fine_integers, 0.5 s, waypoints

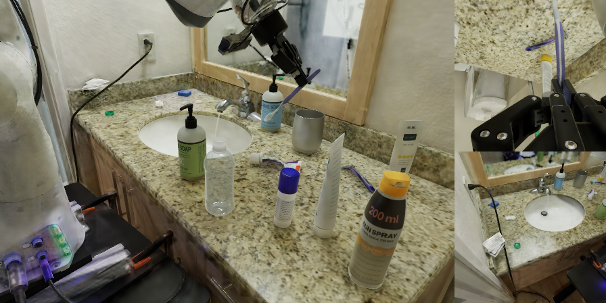R 539 -223 227, 18 -61 -77, 95 31 -2, 9. Camera -100 -578 400, 66 60 -45, 68 -73 1
53943,-22322,22707,14875,20629,-5552,877

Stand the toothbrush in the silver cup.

65811,-21315,27265,10667,17042,-7944,0
